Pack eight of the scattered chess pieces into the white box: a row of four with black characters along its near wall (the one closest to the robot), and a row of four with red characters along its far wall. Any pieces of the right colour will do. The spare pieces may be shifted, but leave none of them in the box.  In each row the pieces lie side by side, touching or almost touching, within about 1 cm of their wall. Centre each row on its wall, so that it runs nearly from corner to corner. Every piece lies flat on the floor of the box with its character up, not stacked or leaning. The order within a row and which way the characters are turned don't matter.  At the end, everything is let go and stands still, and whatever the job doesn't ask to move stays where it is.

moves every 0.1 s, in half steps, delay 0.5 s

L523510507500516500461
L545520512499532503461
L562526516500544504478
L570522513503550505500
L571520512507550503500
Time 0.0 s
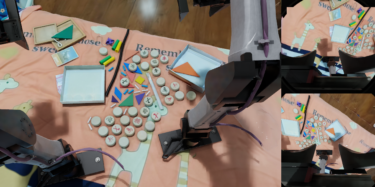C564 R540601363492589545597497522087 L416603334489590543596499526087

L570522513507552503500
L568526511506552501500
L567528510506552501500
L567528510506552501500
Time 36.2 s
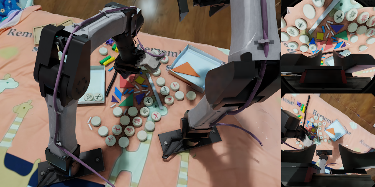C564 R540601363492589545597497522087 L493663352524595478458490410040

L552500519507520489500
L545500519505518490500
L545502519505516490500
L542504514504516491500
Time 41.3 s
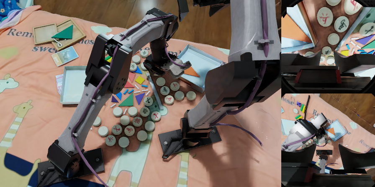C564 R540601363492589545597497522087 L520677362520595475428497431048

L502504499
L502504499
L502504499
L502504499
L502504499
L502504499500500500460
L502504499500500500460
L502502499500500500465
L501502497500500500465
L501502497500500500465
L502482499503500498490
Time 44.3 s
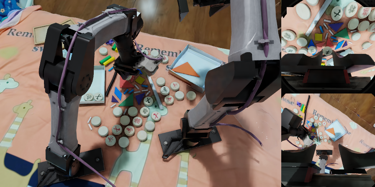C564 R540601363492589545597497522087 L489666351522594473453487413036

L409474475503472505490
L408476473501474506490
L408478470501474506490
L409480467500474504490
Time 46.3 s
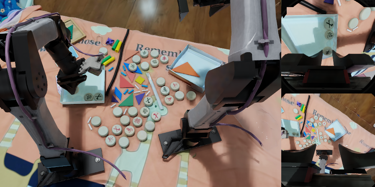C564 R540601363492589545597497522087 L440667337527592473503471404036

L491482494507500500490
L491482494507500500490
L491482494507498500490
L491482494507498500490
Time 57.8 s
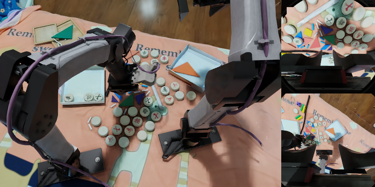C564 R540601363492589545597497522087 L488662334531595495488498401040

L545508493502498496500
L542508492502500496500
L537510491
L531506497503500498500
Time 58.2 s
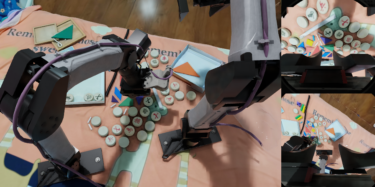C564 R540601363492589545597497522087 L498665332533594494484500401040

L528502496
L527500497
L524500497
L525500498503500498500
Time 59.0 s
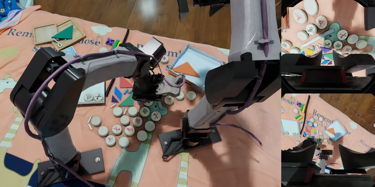C564 R540601363492589545597497522087 L508669330535594495482501402040

L512492500
L510492501
L510492501
L512492500
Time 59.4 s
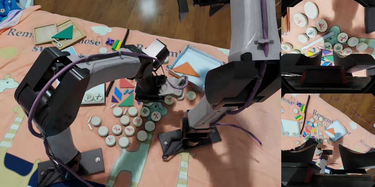C564 R540601363492589545597497522087 L510670330535594495482502402040

L512492500
L512492500
L510494501
L512492500
L510494501
L508494502
L508494502
L507494500
L507494500
L507496500
L507496500
L507496500
L507496500
L507496500
L506496501
L503496501
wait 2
L503510501498500501507
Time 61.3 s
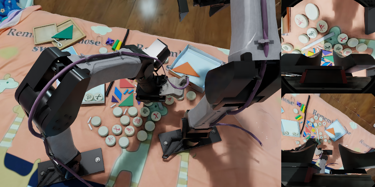C564 R540601363492589545597497522087 L511670330535594496482502402040

L504522500498502501507
L504528500497502502505
L501528497496502505500
L500520496
L501516497
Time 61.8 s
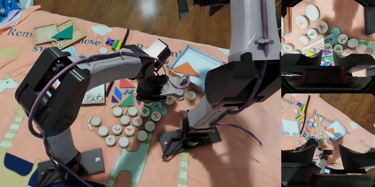C564 R540601363492589545597497522087 L511669330535594496483503402041

L500514500498500501500
L498514497
L495518496
L495516496497500502500
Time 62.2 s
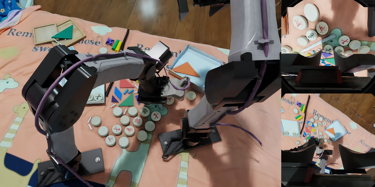C564 R540601363492589545597497522087 L512673330534594495482501402046

L494516494496500505500
L493516493496500505500
L494512494
L495506496
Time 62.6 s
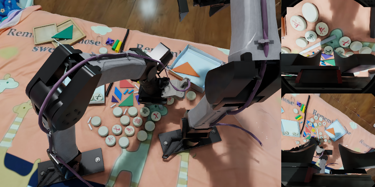C564 R540601363492589545597497522087 L513675331534594495482501402046

L495506496
L497506495
L495506496
L495506496
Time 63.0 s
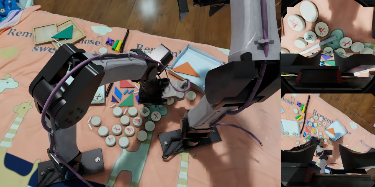C564 R540601363492589545597497522087 L512677330533594494482500402046

L497506495
L497506495
L495506496
L495506496
L495506496
L495506496
L495506496
L495504496498500501460
L495504496498500501460
L496504498498500501465
L496504498498500501465
L498504497498500501465
L499486498501500497490
L501468502504500495490
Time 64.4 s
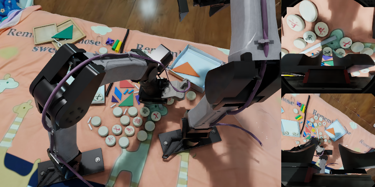C564 R540601363492589545597497522087 L512677330533594494482500402036

L500450500506500491490
L501430502511500488490
L475420506508498490490
L448426507504494495490
L439444508501494497490
L431456515501494497490
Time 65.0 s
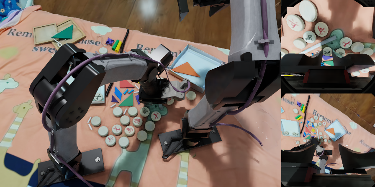C564 R540601363492589545597497522087 L512677330533594494482500402036

L423464508499496498490
L423472506496496498490
L420476501496496498490
L415482496494498499490
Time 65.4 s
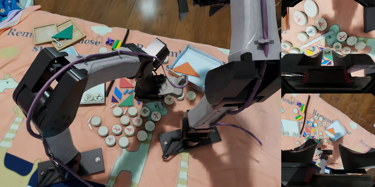C564 R540601363492589545597497522087 L508668330533594496484501401036

L420484493494498499490
L420486496495498496490
L419488494495498496490
L423488494495500496490
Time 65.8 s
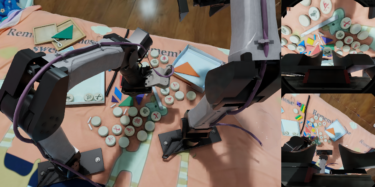C564 R540601363492589545597497522087 L496663334532595497490500400036

L423490494496500498490
L421492495496500498490
L424492496498500497490
L422494497498500497490
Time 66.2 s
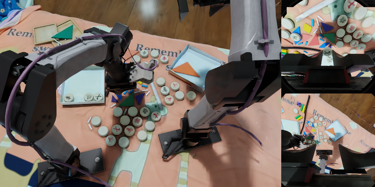C564 R540601363492589545597497522087 L482662335530595495496496400036

L424498496497500499490
L430500497497500499490
L451500498
L458506498498502501490
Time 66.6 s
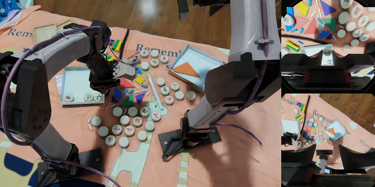C564 R540601363492589545597497522087 L469662336528596492501492400036

L462512500
L461514498496500500490
L466514498
L472510496498500501490
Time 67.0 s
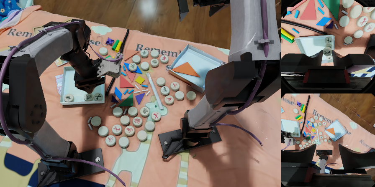C564 R540601363492589545597497522087 L457662336528595491504490401036

L475506497
L477508498498500501490
L476510496
L476510496
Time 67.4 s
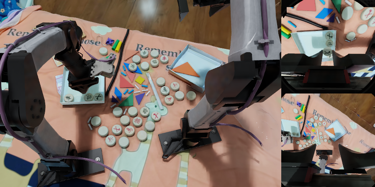C564 R540601363492589545597497522087 L451664337528596490505488401036

L482506497
L488504496
L491504496
L492502495
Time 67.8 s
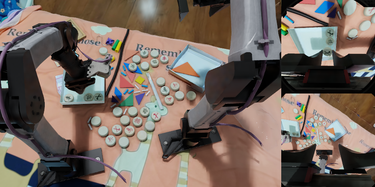C564 R540601363492589545597497522087 L448665337527596490506488401036

L492502495
L492502495
L492502495
L492502495
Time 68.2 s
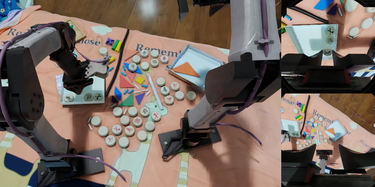C564 R540601363492589545597497522087 L447665337527596489506487401036

L492502495
L492502495
L495502496
L497502495
L500502496
L500502496
L500502496
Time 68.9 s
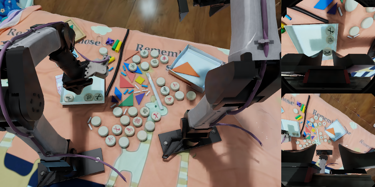C564 R540601363492589545597497522087 L446666337527596489506487401036

L500502496
L500502496
L500502496
L501502494
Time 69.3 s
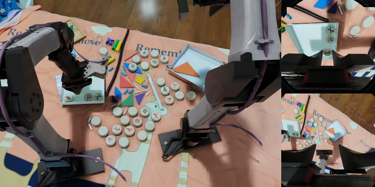C564 R540601363492589545597497522087 L446666337527596489506487401036

L501502494
L501502494
L502502496
hold
L499514494493498500490
L495526492488498500490
L492532491486496500490
L493524493490498499490
L496516493493498500490
L499514491493500500490
L501516490490500499490
L501514490490500499490
L500512488490500499490
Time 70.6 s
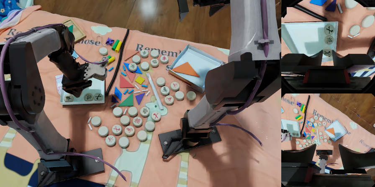C564 R540601363492589545597497522087 L445669335528595484507481402036

L500508493493500500490
L500506496
L500504496
L499504498
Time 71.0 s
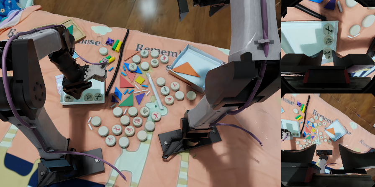C564 R540601363492589545597497522087 L444672334528594480507478403036

L499504498
L499504498
hold
hold
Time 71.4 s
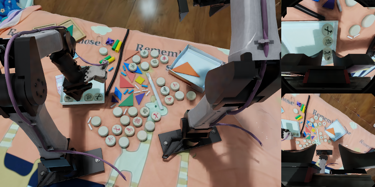C564 R540601363492589545597497522087 L444673333528593478507475403036

hold
hold
hold
hold
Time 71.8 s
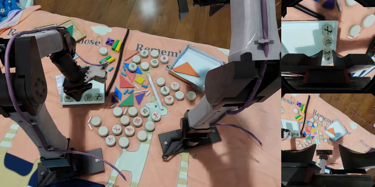C564 R540601363492589545597497522087 L444674333528593477507474404036

L500500500500500500514
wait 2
L500500500500500500492
L500500500500500500491
L500498500500500500494
hold
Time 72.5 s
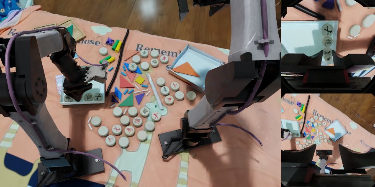C564 R540601363492589545597497522087 L444674333528593477507474404042

hold
hold
L500482507507500500500
L499464513515500502500
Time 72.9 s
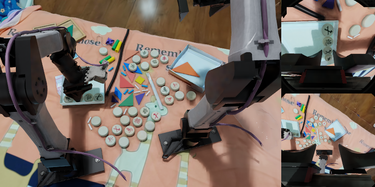C564 R540601363492589545597497522087 L444674333528593477507474404041

L498454515520500502500
L499444517523500502500
L499438517525500503500
L499432517529500501500
L522438501524484501500
L544448480518468498500
L564470460508454495500
